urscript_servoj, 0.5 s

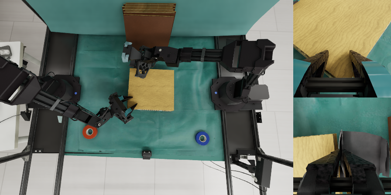R joints -15 24 -1 -1 40 -6, 134 54 84, 12 43 -90, 99 -15 6, 3. L joints -32 11 40 -92 -54 45, -58 68 89, 50 -72 -48, -82 -57 0, 37. Camera -162 16 794, 17 -2 -98, 0 -100 2
servoj([-0.2599, 0.4230, -0.0137, -0.0197, 0.6971, -0.1006]) # right
rq_move(242) # right
servoj([-0.5533, 0.1910, 0.7066, -1.6035, -0.9496, 0.7873]) # left
rq_move(104) # left

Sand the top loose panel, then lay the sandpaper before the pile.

servoj([-0.0993, 0.3973, -0.0120, 0.0529, 0.7068, -0.0272]) # right
rq_move(255) # right
servoj([-0.5496, 0.2019, 0.7037, -1.6273, -0.9393, 0.7942]) # left
rq_move(101) # left
